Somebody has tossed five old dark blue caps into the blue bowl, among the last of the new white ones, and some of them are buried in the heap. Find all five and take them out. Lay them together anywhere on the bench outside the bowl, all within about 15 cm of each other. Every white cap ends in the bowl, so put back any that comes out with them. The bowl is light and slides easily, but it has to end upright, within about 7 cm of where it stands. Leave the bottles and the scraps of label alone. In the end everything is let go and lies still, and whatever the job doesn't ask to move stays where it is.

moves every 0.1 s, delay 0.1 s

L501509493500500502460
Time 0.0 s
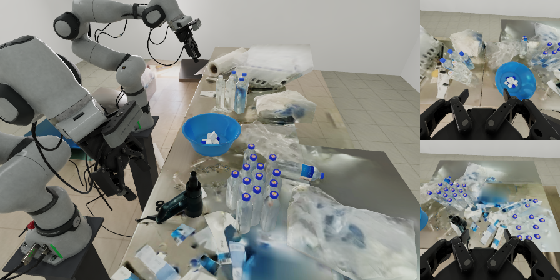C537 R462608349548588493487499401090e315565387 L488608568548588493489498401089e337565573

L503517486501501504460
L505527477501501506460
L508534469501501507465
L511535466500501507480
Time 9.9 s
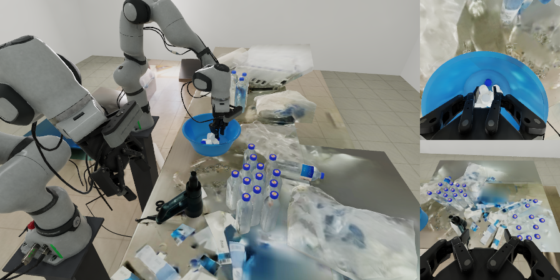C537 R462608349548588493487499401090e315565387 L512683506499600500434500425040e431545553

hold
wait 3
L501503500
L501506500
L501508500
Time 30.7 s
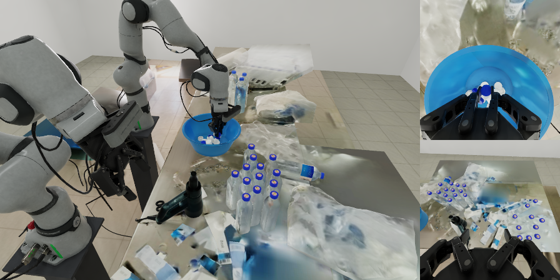C537 R462608349548588493487499401090e315565387 L511682510501600503434503425028e428544554

L473483534497501501490
L475486531497501501490
L478487527497501501490
L483488522496501501490
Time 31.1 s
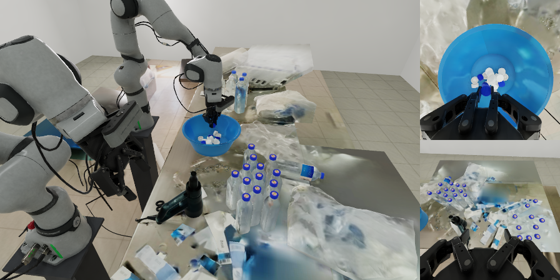C537 R462608349548588493487499401090e315565387 L504677521500600503434503425028e416540558

L487489518496501501490
L490490514496501501490
L492492511496501501490
L494493508496501501490
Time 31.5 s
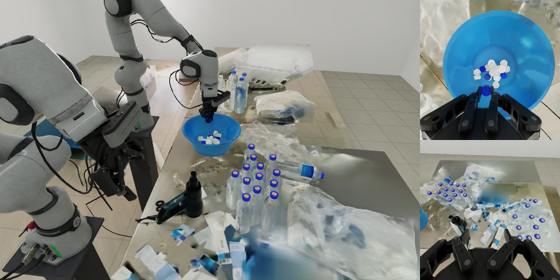C537 R462608349548588493487499401090e315565387 L499674528500600503434503425028e409538560

L495494506496501500490
L496494505496501500490
L496494505496501500490
L496494505496501501490
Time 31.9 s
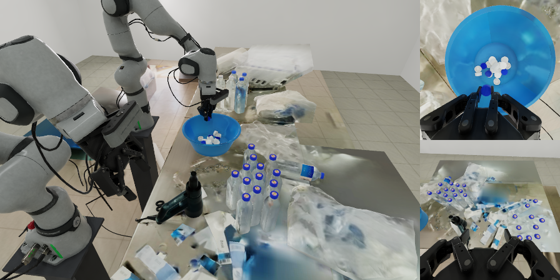C537 R462608349548588493487499401090e315565387 L498673531500600503434503424028e406538561

L497495503496501501490
L499495501496502501490
L500496499496502500490
L501497498496501500490
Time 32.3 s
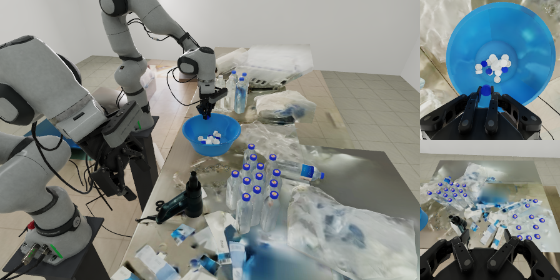C537 R462608349548588493487499401090e315565387 L496672532500600503434502425028e404537562

L501498498496501500490
L502498497496501500490
L502498498497501500490
L502498499
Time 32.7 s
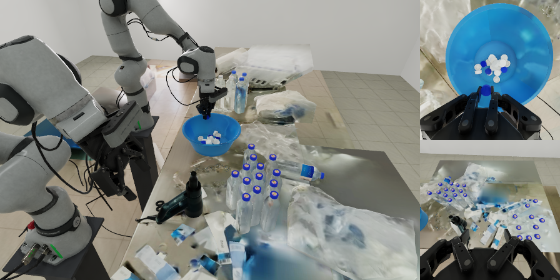C537 R462608349548588493487499401090e315565387 L496672532499600502434501425028e404537562

L502499499
L501500498
L501500498
L501500498
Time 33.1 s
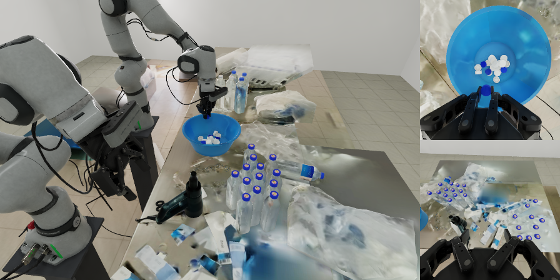C537 R462608349548588493487499401090e315565387 L497671532499600500434500425028e403537562

L501500498
L501500498
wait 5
L496499510500498500490
L492498521500495500490
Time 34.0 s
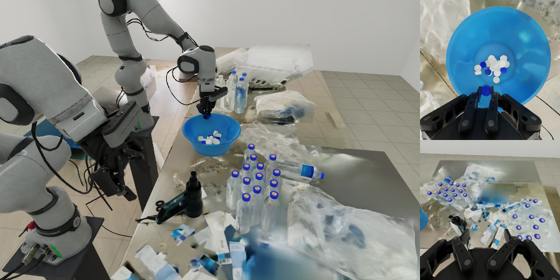C537 R462608349548588493487499401090e315565387 L497671532500600500433500425028e403537562

L486497533500493500490
L480496543500492500490
L477495545500492500490
L475494547500492500490
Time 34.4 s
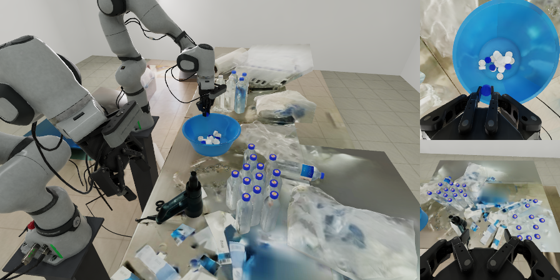C537 R462608349548588493487499401090e315565387 L495671540500600500439500421028e400537563

L473494547500491500490
L473495547500492500490
L473496547500492501490
L473497548500492501490
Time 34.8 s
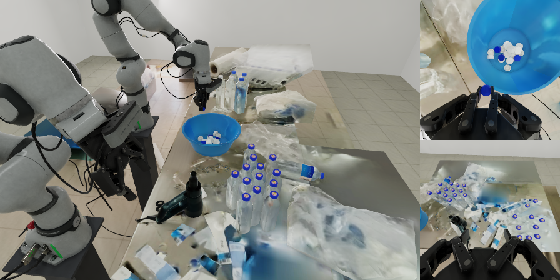C537 R462608349548588493487499401090e315565387 L490670554500600500447500415028e391537564

L474498548501492501490
L474501549501492501490
L474503549502493501490
L474505549502493501490
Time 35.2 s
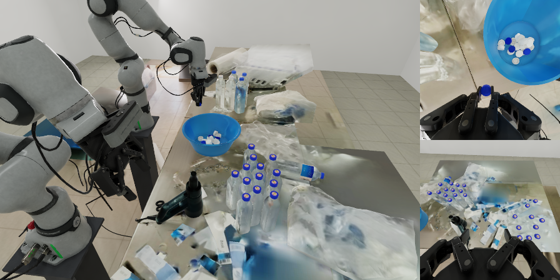C537 R462608349548588493487499401090e315565387 L484670567500600498456498410028e385538565

L477516543503493501490
L481527537503493501490
L484535531503494500490
L489544521502493501490
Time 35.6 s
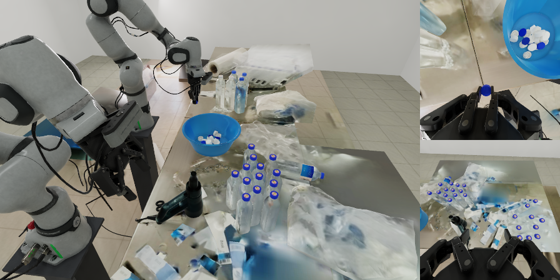C537 R462608349548588493487499401090e315565387 L479674578501600498465499406028e383539565

L493551514502493502490
L496550509502494503490
L498552506502495504490
L499553505502497504490
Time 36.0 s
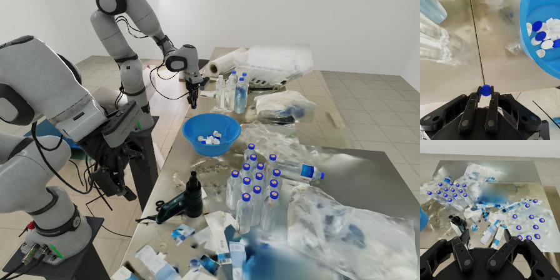C537 R462608349548588493487499401090e315565387 L477685582503600499471500404028e392537566

L499550504502498504490
L499546504501499504490
L500538503501500504490
L502530503501500503490
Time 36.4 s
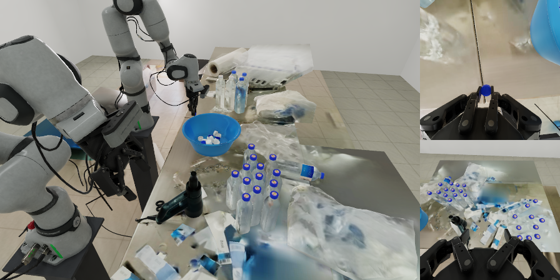C537 R462608349548588493487499401090e315565387 L476697582502600499474500404028e408538569

L503521503
L503515502
L503511502501500502514
L503508502501500502510
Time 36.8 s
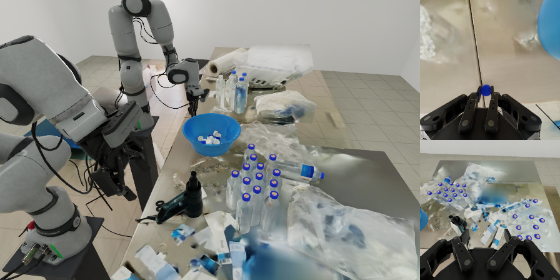C537 R462608349548588493487499401090e315565387 L476701582501600499474500404028e416539570

L502507502501500501510
L502507502501500502506
L501507501
L501507501
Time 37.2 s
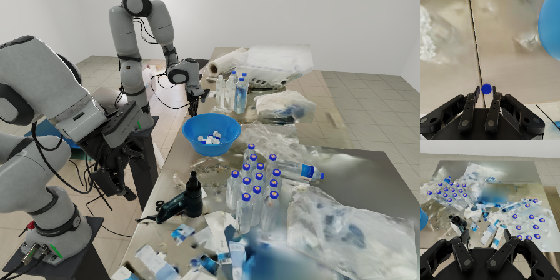C537 R462608349548588493487499401090e315565387 L476702583501600500474500403037e417539571

L501506501
L501504500
L501502499
L501500498
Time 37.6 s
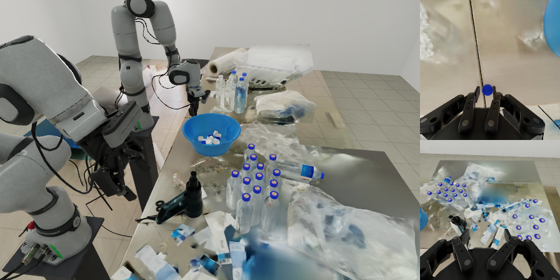C537 R462608349548588493487499401090e315565387 L476704583499600500474500403037e420540571

L500498498
L500498499
L499486500
L499475500
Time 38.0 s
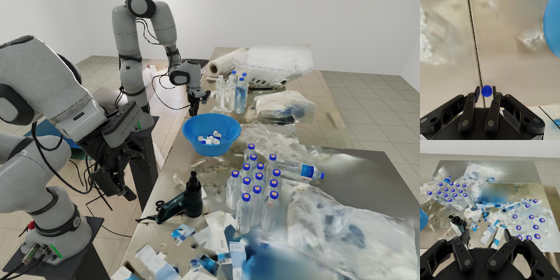C537 R462608349548588493487499401090e315565387 L477704583499600500474500404037e420540571

L499454500500498499500
L498435500500496499500
L497420496500493498500
L496413493500491498500
